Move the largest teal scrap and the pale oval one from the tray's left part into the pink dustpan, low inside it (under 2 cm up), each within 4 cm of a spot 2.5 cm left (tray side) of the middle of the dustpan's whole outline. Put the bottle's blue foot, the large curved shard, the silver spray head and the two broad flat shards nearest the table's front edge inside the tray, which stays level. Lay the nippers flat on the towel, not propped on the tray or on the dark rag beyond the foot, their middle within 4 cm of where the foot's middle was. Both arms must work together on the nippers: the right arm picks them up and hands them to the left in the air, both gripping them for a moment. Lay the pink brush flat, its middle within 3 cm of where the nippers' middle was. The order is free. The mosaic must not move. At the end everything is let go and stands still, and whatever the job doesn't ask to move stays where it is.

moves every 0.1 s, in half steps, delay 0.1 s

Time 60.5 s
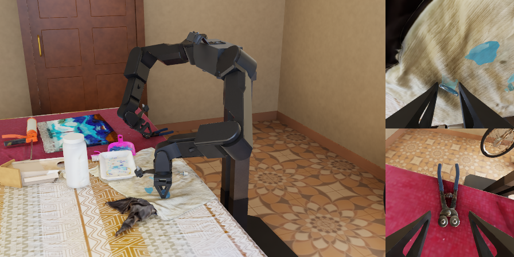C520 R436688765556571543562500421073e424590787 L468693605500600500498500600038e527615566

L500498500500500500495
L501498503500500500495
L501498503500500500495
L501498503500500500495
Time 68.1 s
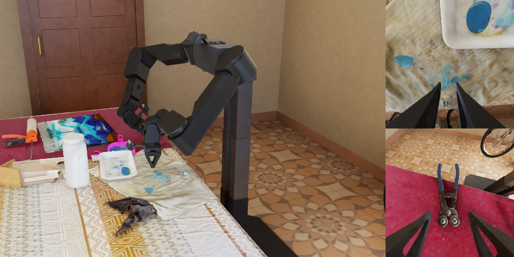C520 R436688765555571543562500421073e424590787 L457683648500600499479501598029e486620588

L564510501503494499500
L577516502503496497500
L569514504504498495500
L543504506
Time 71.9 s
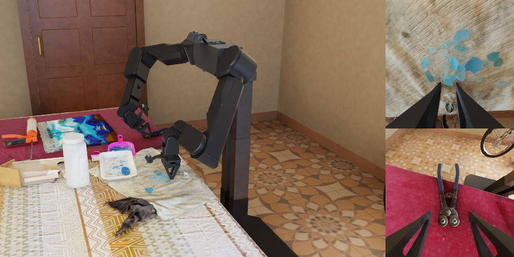C520 R436688765555571543562500421073e424590787 L473695647500600500473500596026e502634587

L496492500499502502495
L496492500499502502495
L497492503499502502495
L497492503500502500495
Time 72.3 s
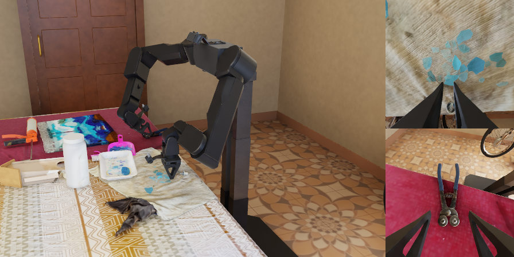C520 R436688765555571543562500421073e424590787 L473695646501600500472500596019e502634587

L496494505500502500495
L494494504501502503495
L497496503501502503495
L499496502500500500495
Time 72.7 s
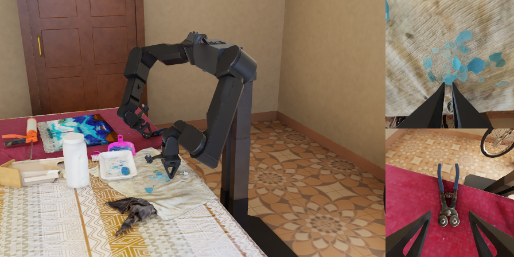C520 R436688765555571543562500421073e424590787 L473695646501600500473500596014e502633587

L500496504500500500495
L499496502500500500509
L499496504
L499496504
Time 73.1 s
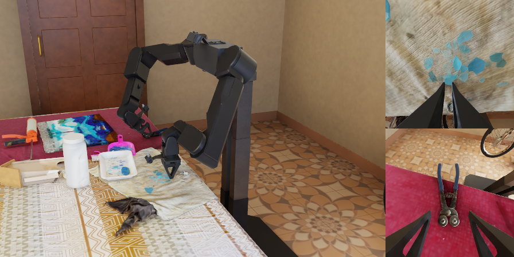C520 R436688765555571543562500421073e424590787 L473695646501600500473501596013e501633587

L499496504
L500496504
L499498504
hold
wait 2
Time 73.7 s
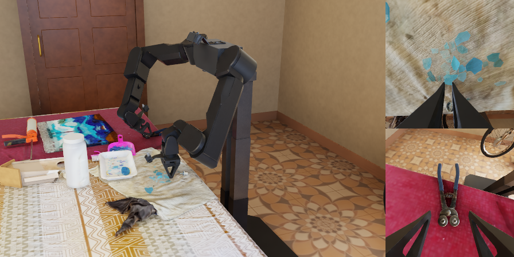C520 R436688765555571543562500421073e424590787 L472695647500600500473500596014e501633587

hold
L500486500
L501472498
L480452507501504503500
L464442516
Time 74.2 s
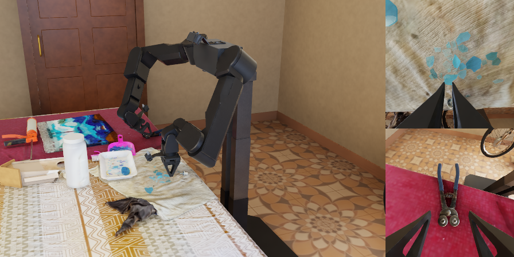C520 R436688765555571543562500421073e424590787 L472692646501600499472501596014e498631587

L443450525
L435464528501506503500
L441480520
L432490510
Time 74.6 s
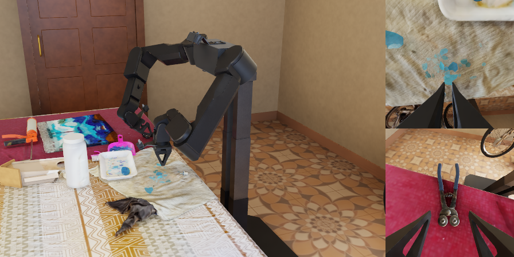C520 R436688765555571543562500421073e424590787 L462682652500600501477499597014e487625590

L428496513498498499500
L428496514
L422494512
L420498512497496501500
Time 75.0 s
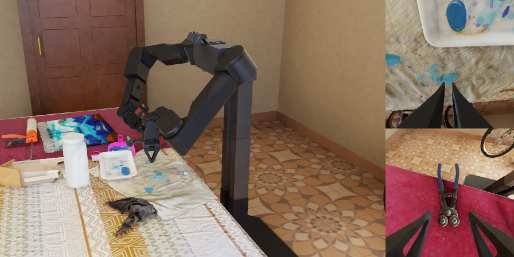C520 R436688765555571543562500421073e424590787 L449681657501600501479499598014e478621597

L422500512
L425504511498496499500
L425510511e463478535
L425510509497494501500e465478535
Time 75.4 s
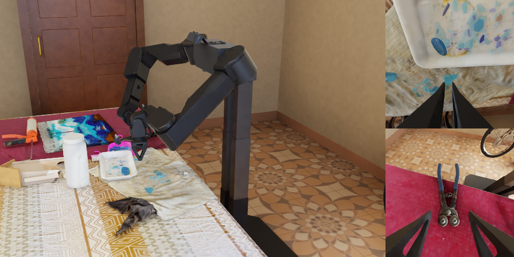C520 R436688765555571543562500421074e424590787 L438682662502600502481499598014e472619603

L428516502496496505500
L448528501
L460532497499494497500
L470530499499494497500
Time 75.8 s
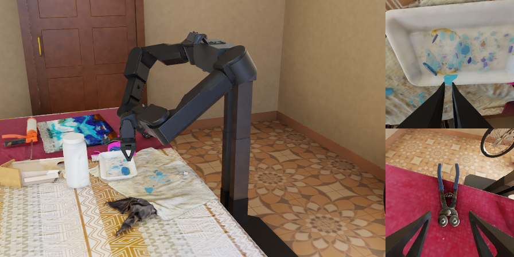C520 R436688765555571543562500421074e424590787 L425684664499600500483500598014e467617609

L483526500499494497500
L496528499501494496500
L503530497501496496500
L508532497502496494500
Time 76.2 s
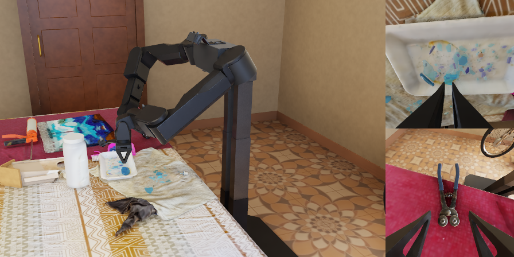C520 R436688765555571543562500421074e424590787 L421687665498600499482500598014e465618612

L507528498501496496500
L507528498501494496500
L509528499501496496500
L507526498
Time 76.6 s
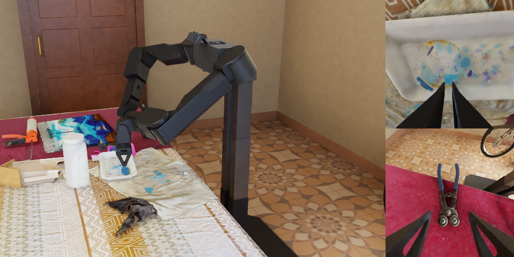C520 R436688765555571543562500421074e424590787 L421690665499600499482500598014e466620613

L507520498501496496514
L507514498501494496513
L507512498501496496507
L506512500
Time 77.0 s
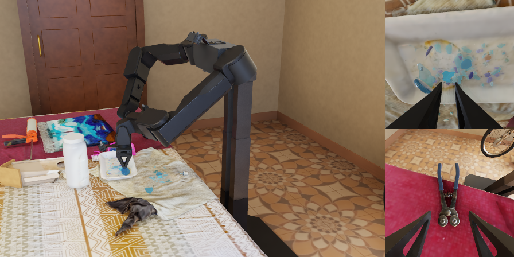C520 R436688765555571543562500421074e424590787 L421691665499600499482500598025e467621613

L507512498
L507512498
L505510498
L503504499
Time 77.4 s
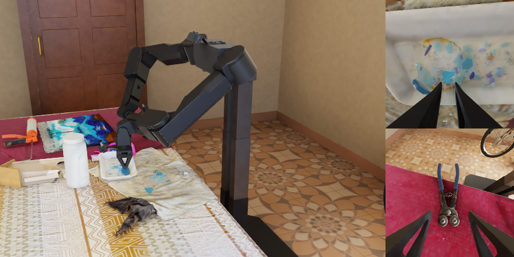C520 R436688765555571543562500421074e424590787 L422693665500600500481500598025e467621614

hold
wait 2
L505470498
L510440497
L531438493500502504500
